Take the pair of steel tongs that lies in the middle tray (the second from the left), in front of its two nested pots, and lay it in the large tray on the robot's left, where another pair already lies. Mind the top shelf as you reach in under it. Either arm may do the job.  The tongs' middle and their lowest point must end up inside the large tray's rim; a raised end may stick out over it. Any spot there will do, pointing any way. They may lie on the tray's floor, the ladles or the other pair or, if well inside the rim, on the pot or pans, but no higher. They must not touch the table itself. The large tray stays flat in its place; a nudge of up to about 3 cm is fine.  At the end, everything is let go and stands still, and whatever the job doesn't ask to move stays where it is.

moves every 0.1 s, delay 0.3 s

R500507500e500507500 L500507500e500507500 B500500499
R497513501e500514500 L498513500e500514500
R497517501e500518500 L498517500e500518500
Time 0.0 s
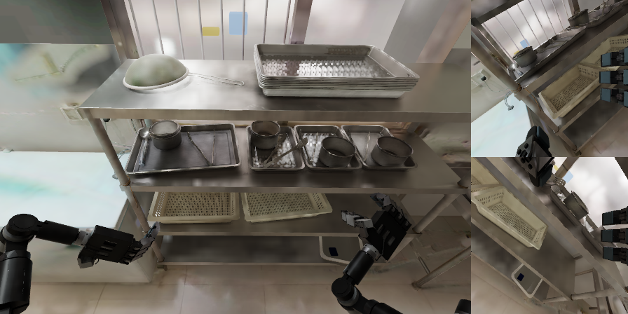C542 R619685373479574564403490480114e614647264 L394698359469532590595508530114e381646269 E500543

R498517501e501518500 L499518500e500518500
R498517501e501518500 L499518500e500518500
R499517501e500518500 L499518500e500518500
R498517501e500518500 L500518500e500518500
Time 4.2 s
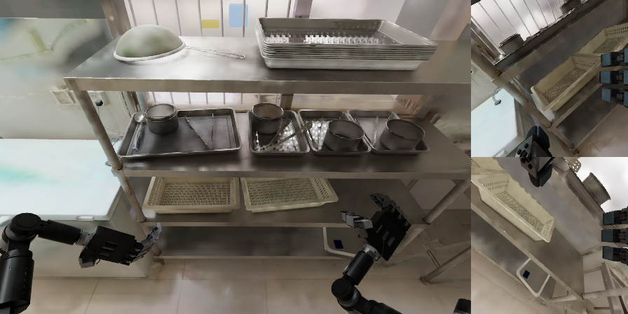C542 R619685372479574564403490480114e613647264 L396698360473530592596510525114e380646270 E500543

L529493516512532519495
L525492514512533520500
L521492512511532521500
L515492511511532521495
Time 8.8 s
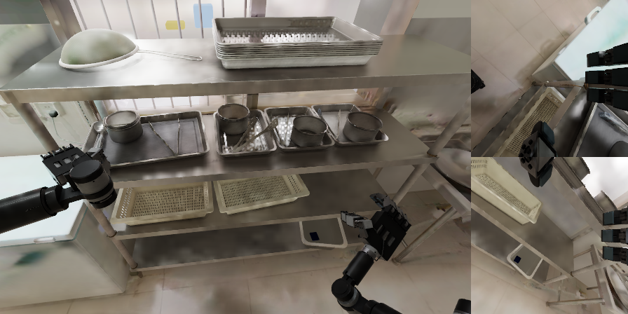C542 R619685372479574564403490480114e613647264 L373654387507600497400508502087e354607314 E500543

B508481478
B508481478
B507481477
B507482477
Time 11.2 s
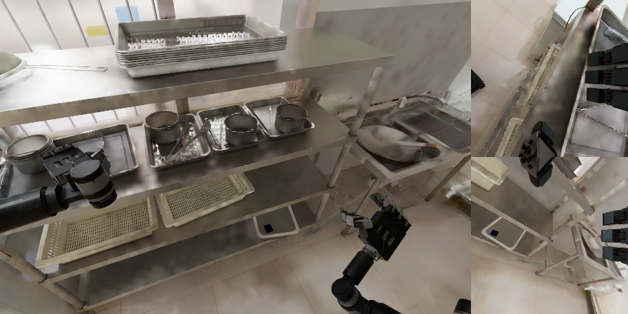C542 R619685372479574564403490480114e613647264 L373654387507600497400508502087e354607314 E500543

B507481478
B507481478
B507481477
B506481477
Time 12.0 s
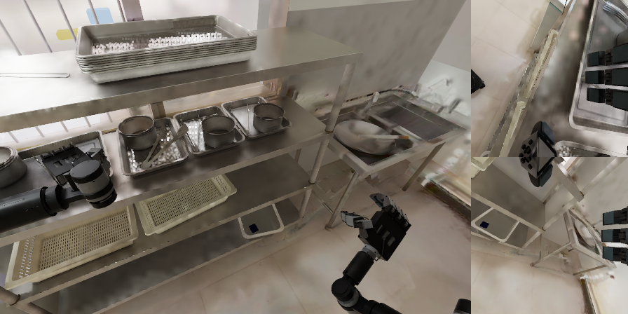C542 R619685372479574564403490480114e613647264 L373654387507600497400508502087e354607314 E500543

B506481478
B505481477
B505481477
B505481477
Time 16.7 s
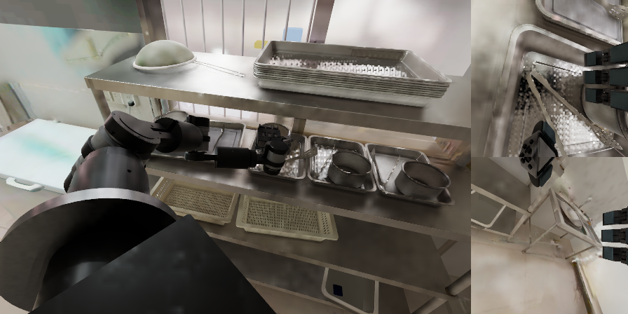C538 R681686237534574558421490560114e596648169 L549669464503600493445507583081e471610393 E549539

L500516499
L500511500
L500508500
L501504499500501500476
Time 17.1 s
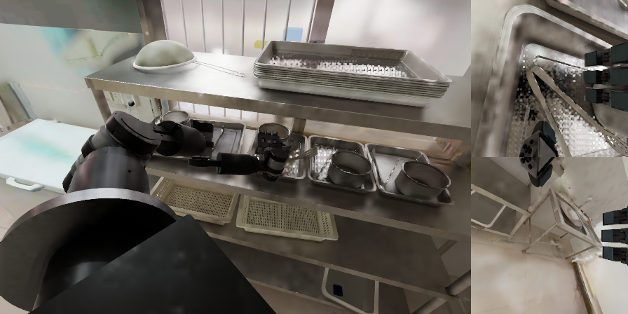C538 R681686237534574558421490560114e596648169 L549678465503600493446507584081e474613390 E549539

L501502499500500500476
L500501499500500500485
L500500499500500500480
L500500499500500500488
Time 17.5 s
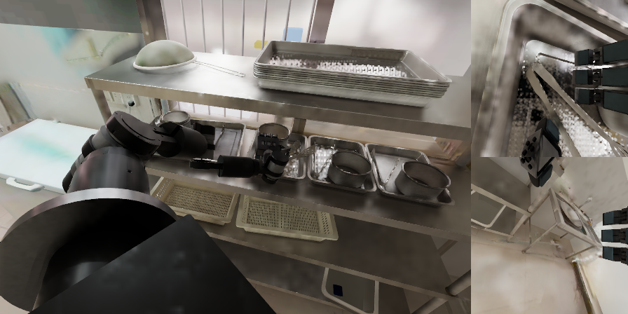C538 R681686237534574558421490560114e596648169 L549681465503600493446507584056e475614388 E549539

L501501499500500500483
L501501499500500500491
L500500499500500500486
L501500499500500500491
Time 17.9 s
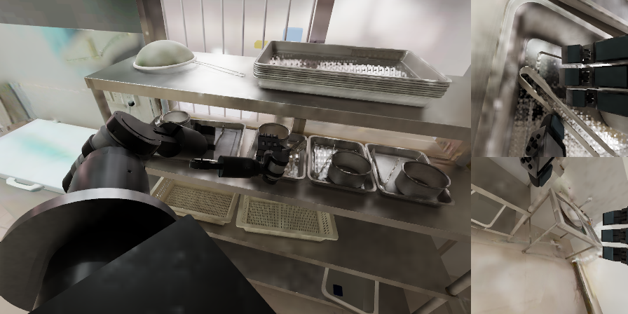C538 R681686237534574558421490560114e596648169 L550680464503600493446508584023e475614388 E549539

L501500499500500500489
hold
L500499500
L499491499501500499500
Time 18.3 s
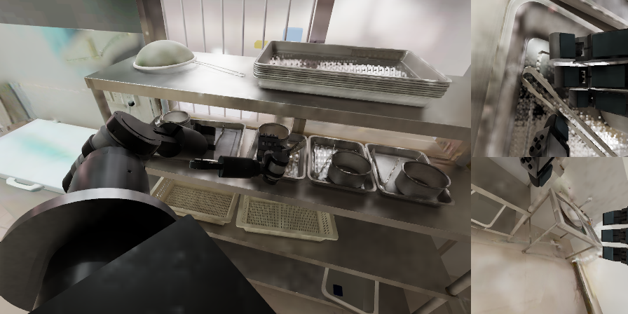C538 R681686237534574558421490560114e596648169 L550680464503600493446508584000e475614388 E549539

L499484498501500498500
L498474498503499496500
L498466497504499494500
L497465497504499494500
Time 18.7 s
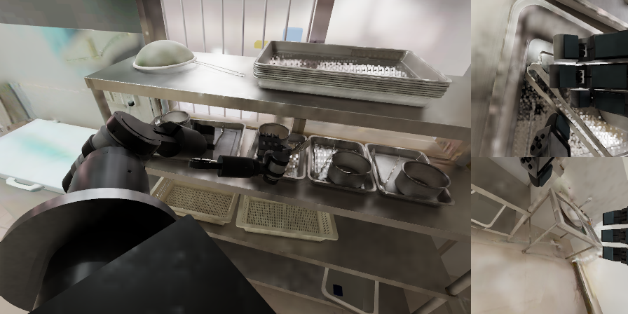C538 R681686237534574558421490560114e596648169 L550678463504600494447508584000e474614389 E549539

L497467498504499494500
L498475498503499496500
L498483499502500497500
L499492500
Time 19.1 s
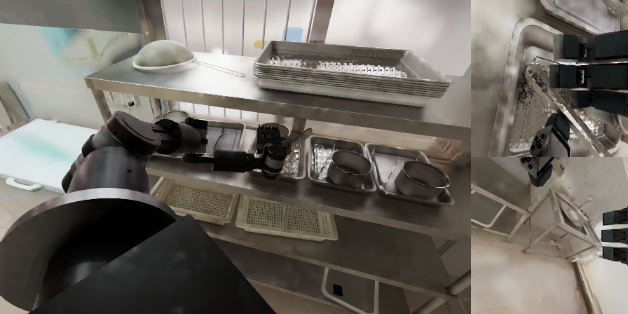C538 R681686237534574558421490560114e596648169 L550664462512599499446507584000e468611393 E549539

hold
hold
hold
L489500502
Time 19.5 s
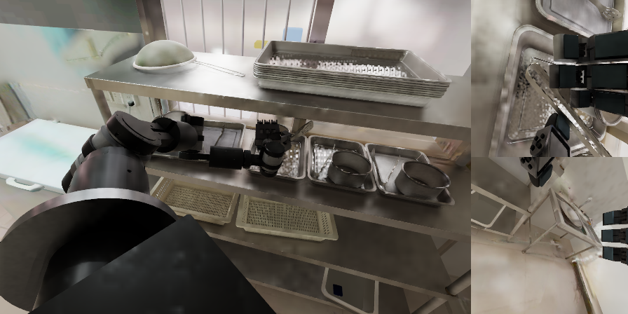C538 R681686237534574558421490560114e596648169 L549658461516599501447508584000e465609395 E549539

L478500504
L462500509
L451499511
L441498513
L436498514501500501500
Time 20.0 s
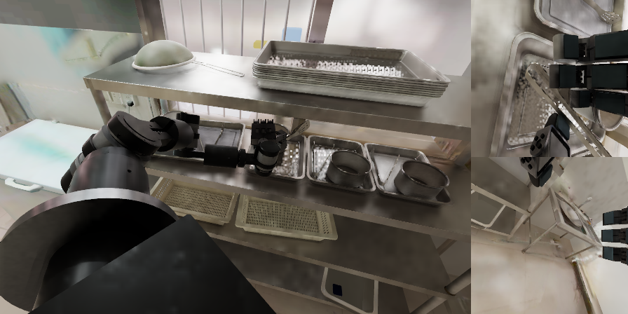C539 R681686237534574558421490560114e596648170 L543658462516599501447508584000e459607398 E549539

L433499517
L433499518
L434500519500500503500
L435501521500500504500
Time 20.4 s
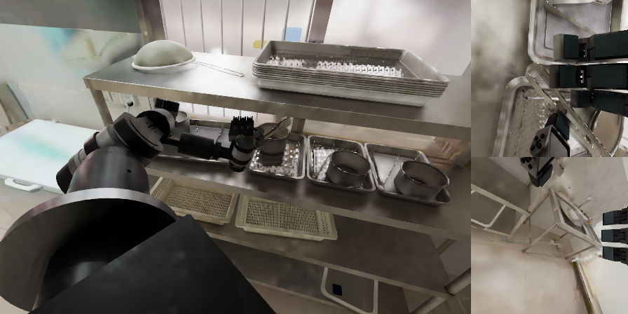C539 R681686237534574558421490560114e596648170 L519657468517599502447508584000e440597404 E549539

L436502523499501505500
L438502525498501505500
L438502526498500506500
L439503527498500506500
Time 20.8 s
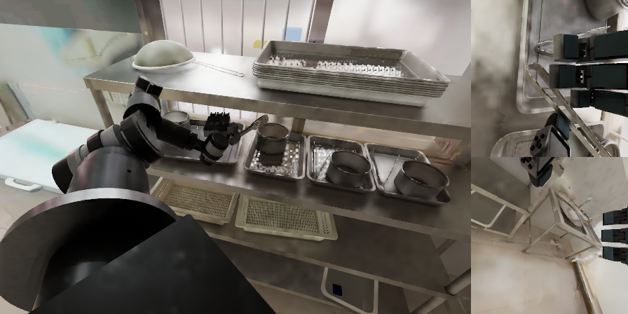C539 R681686237534574558421490560114e596648170 L493657476514599501447507585000e426581407 E549539

L439503528498501506500
L439504528498501506500
L443512525498501506500
L448519523498501506500
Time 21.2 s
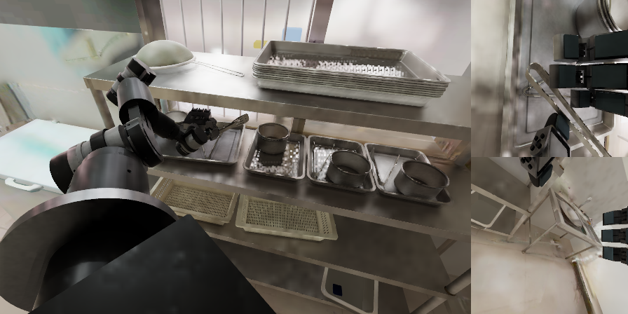C539 R681686237534574558421490560114e596648170 L467658487507600498447506585000e420568406 E549539

L469532513498500504500
L488542504
L499539499
L500530499
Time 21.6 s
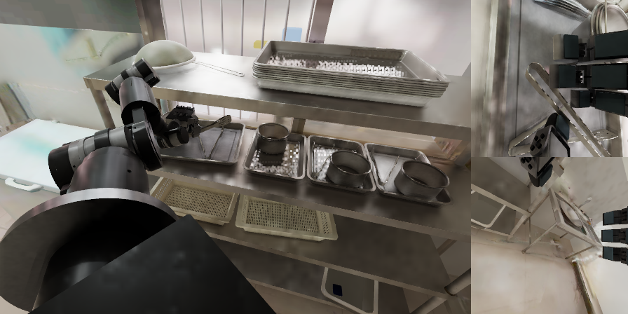C538 R681686237534574558421490560114e596648170 L445663498500600496447504585000e420568406 E549539

L501522499
L501517499
L500511500
L500507500
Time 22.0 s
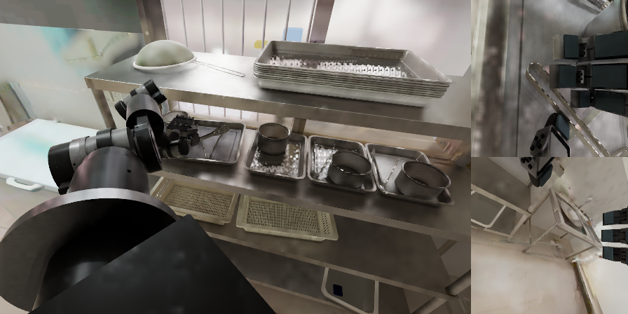C538 R681686237534574558421490560114e596648170 L443677498499600495447504585000e422580406 E549539

L501504500
L501502500
hold
hold
